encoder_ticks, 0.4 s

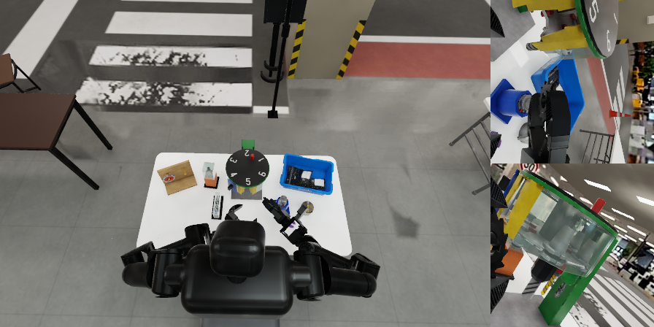R joints -2 -62 55 -117 -95 -26 13, 407 -130 230, 78 63 -6, 31 -47 -83, 72. L joints -11 47 -58 -138 38 27 29, 338 -47 244, 68 -65 -34, -69 -72 0, 93. Camera -106 -16 1473, 51 0 -86, 2 -100 1
2022,1343,2674,713,966,1752,2192,72,1921,2583,1391,476,2481,2352,2376,93

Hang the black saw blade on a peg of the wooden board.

2031,1370,2676,685,814,1818,2251,58,1926,2582,1381,483,2473,2346,2374,92
